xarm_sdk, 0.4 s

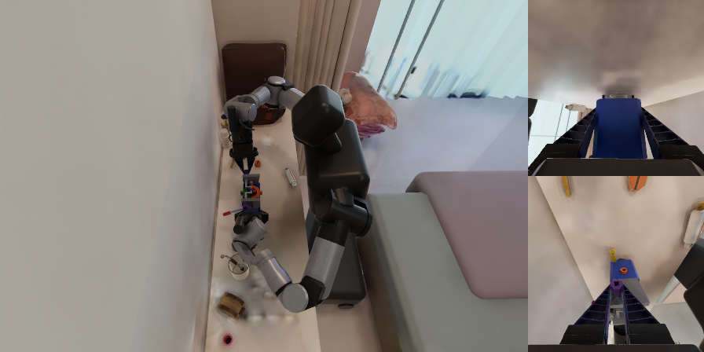R 320 -118 141, -5 27 -96, -100 -2 5, 21. L 292 30 34, 2 -71 -71, 100 3 0, 76. Camera 231 654 1118, 1 -61 -79, -100 -1 0
right.set_servo_cartesian([319.7, -118.0, 141.2, 177.1, 15.5, -89.5])
right.set_gripper_position(176)
left.set_servo_cartesian([292.2, 30.1, 33.9, -179.9, 45.1, 92.0])
left.set_gripper_position(626)

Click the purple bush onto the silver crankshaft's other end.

right.set_servo_cartesian([318.7, -112.2, 141.3, 177.1, 15.4, -89.4])
right.set_gripper_position(0)
left.set_servo_cartesian([292.2, 30.1, 33.9, -179.9, 45.0, 92.0])
left.set_gripper_position(285)
